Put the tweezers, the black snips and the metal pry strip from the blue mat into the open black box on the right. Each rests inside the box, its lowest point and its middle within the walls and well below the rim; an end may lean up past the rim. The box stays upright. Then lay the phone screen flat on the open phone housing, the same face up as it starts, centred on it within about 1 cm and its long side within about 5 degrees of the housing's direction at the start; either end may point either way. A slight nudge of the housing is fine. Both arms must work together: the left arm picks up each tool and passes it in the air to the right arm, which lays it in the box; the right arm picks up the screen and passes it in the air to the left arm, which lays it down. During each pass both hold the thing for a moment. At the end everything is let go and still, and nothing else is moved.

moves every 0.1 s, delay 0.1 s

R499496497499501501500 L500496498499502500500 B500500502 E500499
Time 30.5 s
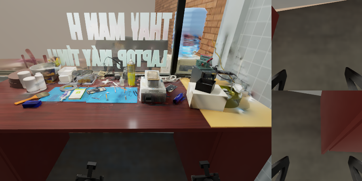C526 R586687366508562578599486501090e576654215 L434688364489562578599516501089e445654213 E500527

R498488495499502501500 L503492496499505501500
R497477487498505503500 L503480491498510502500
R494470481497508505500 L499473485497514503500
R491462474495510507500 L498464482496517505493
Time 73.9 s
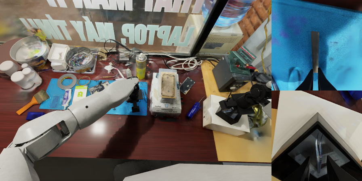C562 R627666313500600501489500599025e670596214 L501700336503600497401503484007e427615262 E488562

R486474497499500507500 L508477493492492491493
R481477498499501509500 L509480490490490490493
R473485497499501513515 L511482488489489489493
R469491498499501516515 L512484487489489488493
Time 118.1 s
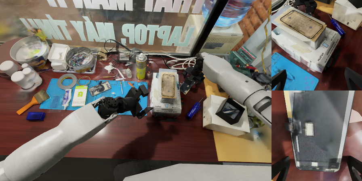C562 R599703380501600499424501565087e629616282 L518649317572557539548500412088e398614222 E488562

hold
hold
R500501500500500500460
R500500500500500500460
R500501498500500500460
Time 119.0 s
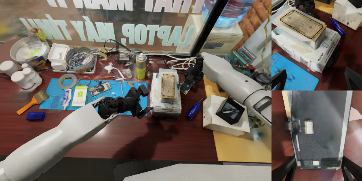C562 R599703381501600499424501565067e629616282 L518649317572557539548500412088e398614222 E488562

R500487498
R501474498 L502498501
R502464499 L502499501
R505468501 L502499501
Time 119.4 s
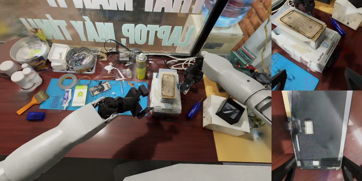C562 R597699379500600498423501564067e630615281 L518649317572557539548499412088e398614222 E488562

R505468501 L503498501
R502464499 L503498501
R500459499 L503498502
R503469501 L503497502
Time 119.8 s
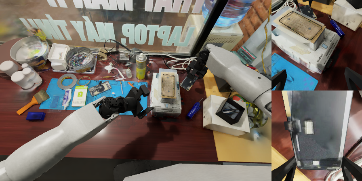C562 R597684380500600498423501564067e636611281 L519648317572557539548499412088e398614223 E488562

R505470500 L502497502
R502466499 L502498502
R499459500 L502499502
R501468502 L502499502
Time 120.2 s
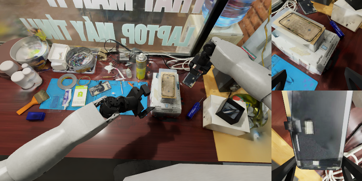C562 R598673379500600498423502564067e640607281 L520648317573557539548499412088e399615223 E488562

R499468498501502500490e515481503 L502498503
R494466492e517478502 L502498503
R494460492500502499490 L502499503
R490461492501504499490 L503499503
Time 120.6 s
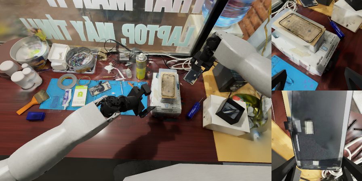C562 R596661376501600498425502566067e645602281 L521648318573557539548499412088e400615224 E488562

R483466487501504500490 L502498503
R479470481500504501490e514480500 L502498503
R487481486e514479502 L502498502
R492478489501503499490 L502498503
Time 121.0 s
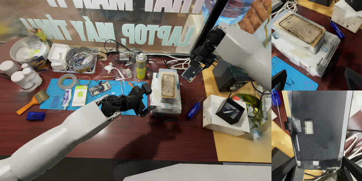C562 R588652369500600497428502569067e648598281 L521647318573557539548499412088e400616225 E488562

R488471489502505499490 L502498503
R479470482500505500490 L502498503
R484480486e508482505 L501499502
R482485484500503501490e509480505 L502499502
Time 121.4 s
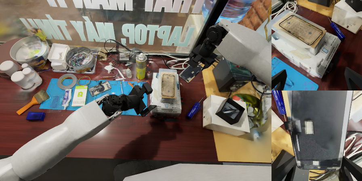C562 R583644366501600499433501574067e651594282 L522647319573557539548499412088e401616225 E488562

R481481482501505500490 L502499503
R480478482501505500490 L503499503
R476491479500505500490 L503498502
R473503476500505500490e500494504 L502498502
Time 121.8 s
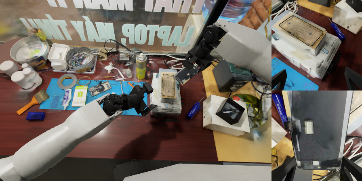C562 R575639358500600500439500579067e652590283 L523647319573557539548499412088e402616226 E488562

R473507476500504500490e500493505 L502499502
R476510477499504500490 L502499502
R477508483501505501490 L501499501
R477514482500505500490 L501498501
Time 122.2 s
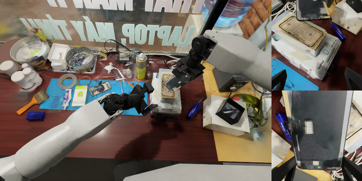C562 R566644349500600500443500582067e651591284 L523647320573557539548499412088e402617226 E488562

R481514482499503500490e496499504
R483513481498502500490e498496505
R487504489500503501490
R489499496502503501490
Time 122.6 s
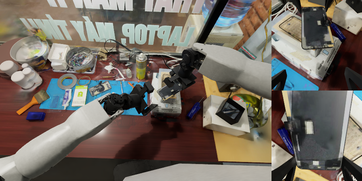C562 R558651342500600499448501585067e649593285 L523647320573557539548499412088e402617226 E488562

R490504492
R491504491499501500490
R493505491e499494505
R494504493499501500490e500491506 Le497495503
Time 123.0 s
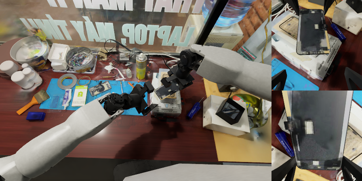C562 R555654339500600500450500586067e648593285 L523647320573557539548499412088e402617227 E488562

R495498497 Le497495504
R496494501501502500490 L499498501
R495498497 L499498501
R496500496 L499498501
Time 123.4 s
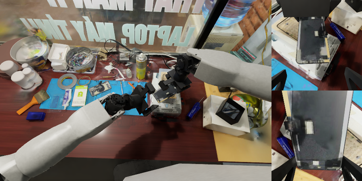C562 R553654338500600500451500587067e648593286 L524648319573557538547499412088e402616228 E488562

R497499497 L499498501
R499499497e501494502 L500498500
R500498498e502494502 L500498500
R500496500 L500498500
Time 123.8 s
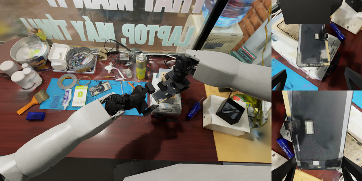C562 R552656336501600499450501587067e648593287 L524648319573557539547499412088e402616228 E488562

R500494501
R500496500 L500498500
R500496500 L500498500
R501497499
R500497500 L500498500
R500496499
R500496499
R501497499
R500497500
R500497499
R501497499
R501497500
R501497500
R500497499
R500496499
R501496499
R501497500
R500497500
R500497499
R501496499
R501497499
R500497500 L502502502500498500500
R500497499 L505504504500497500500
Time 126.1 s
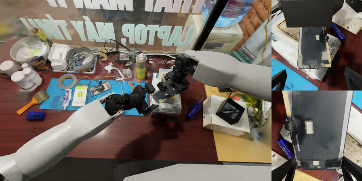C562 R552656337500600500450501587067e647592287 L524648320572557540548500412089e403617228 E488562

R501496499 L509509506499496500500
R501496499 L513510506499497500500
R501497500 L514512504
R501497500 L509508503500499500500
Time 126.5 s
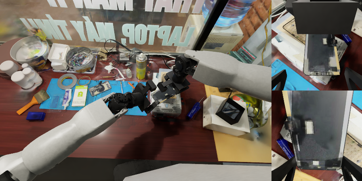C562 R552656337500600500450501587067e647592287 L527650324570557543552500415089e405619229 E488562

R501497499 L506507503
R500496499 L506506502
R501497500 L506506502499499500500
R501497500 L507505501
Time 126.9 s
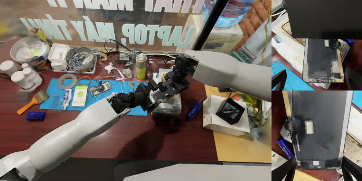C562 R552656337500600500450501587067e647592287 L528652326570557544553500415089e408621231 E488562

R501497499 L507505501
R500496499 L505505501
R501497499 L503504500
R501497500 L503503500
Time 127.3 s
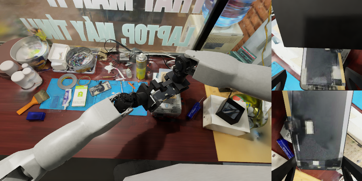C562 R552656337500600500450501587067e647592287 L530653327570557544554500416089e410622231 E488562

R501497500 L502502500
R500497499 L501502499
R500497499 L501502499500499501460
R500497499 L500501499500499501460
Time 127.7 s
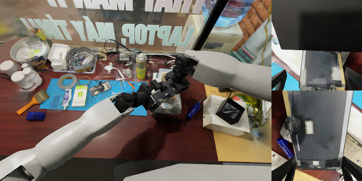C562 R552656338500600501451499587067e647592287 L531654327570556544553499415076e410622232 E488562

R501497497 L500501500500499500460
R501497496 L498502500500500501460
R501497496 L498501500500500501460
R500497497 L498502501501500501460
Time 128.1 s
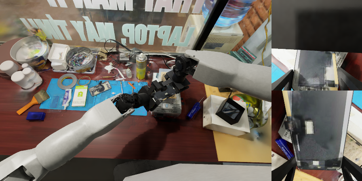C562 R552655338500600501451499587067e648592287 L532654326570556543553498415067e411622231 E488562

R500497497 L499502501
R499497497 L499501501
R500497498 L498501502
R500498498 L498502501
R499498497 L498502501
R499498497 L498502502
R499498498 L497501502
R500498498 L497502502
R500498498 L497502501
R500498498 L498501502
R499498497 L498502502
R499498498 L498501501
R499498498 L498502502
R499498498 L498502502
R500498498 L498501502
R500498498 L497502502
R499498498 L497502502
R499499498 L497502502
R499499498 L497502502
R500498498 L498502502
R500498498 L498501502
R500499498 L498500502
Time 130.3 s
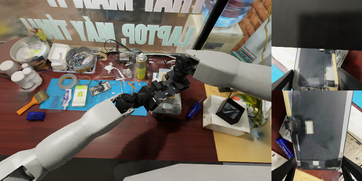C562 R552655338500600501451500587067e648592287 L532653326571556543553498415067e411622231 E488562

R499499498 L497501502
R499499498 L497501502
R500499498 L498501502
R501499498499501500524 L498501502
R500499498499501500524 L498501502
R500499498500500500522 L498501502
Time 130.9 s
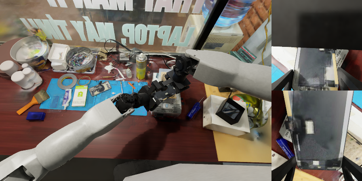C562 R552655336500600497452502588085e648592287 L532654326570556544553501415067e411622231 E488562

R500500504503500500505
R501500505 L501497498
R501500506 L501497499
R501500506 L501498499
R504499507 L495497497
R508498508 L489497495
R514496506 L476497498
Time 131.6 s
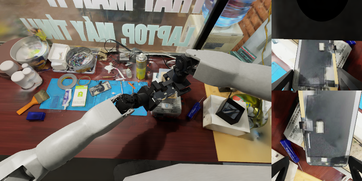C562 R552654336500600497451502587090e648592287 L530655327569557545554501416067e410622231 E488562

R518494503 L465496500499500501490
R514496503 L472496502
R512498499 L473495505
R510498496e511487494 L471493508
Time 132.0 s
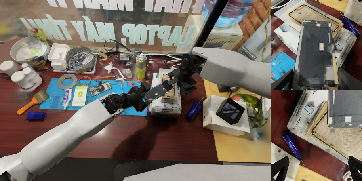C562 R558652336501600498452502588090e653588285 L518656326568559544554500416067e402617227 E488562

R510496493e513485493 L466492511499501500490
R511496499 L471492511
R510495500503501500500 L470493513
R509495497503501500500 L470493512e490489496
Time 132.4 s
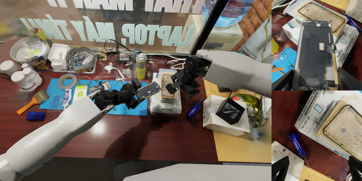C562 R561651331500600497451503587090e656585282 L507654329568559543554500416067e397612226 E488562

R509495493 L466493514500501501490e489488496
R509498496 L474494512
R508498496 L472497510
R508497495 L470495511499501501490
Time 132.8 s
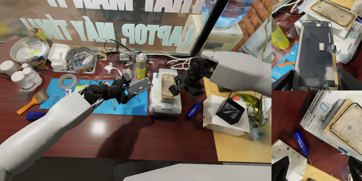C562 R563649328500600497451502587090e659582280 L497652333569559542553500415067e394608225 E488562

R510496493 L464494515
R508498497 L471493514
R507499499 L471497513
R505499500 L471503511499501500490
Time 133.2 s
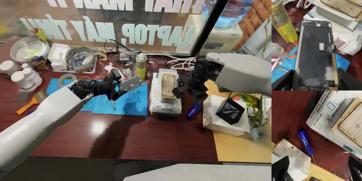C562 R566647325500600497451503587090e662580278 L485652338568561542552500415067e390604224 E488562

R505499498 L466505513
R505499501 L476502511
R504500504 L477507509500500501490
R502500505 L476513510
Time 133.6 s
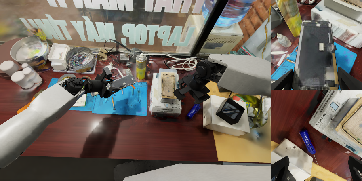C562 R567647323500600497451503587090e663579276 L474655342568562540552499414067e389602225 E488562

R501501504 L472516513500501501490
R501501504 L478512510
R502501505 L482512508e504504502
R502500505 L481514509500501500490e506505503
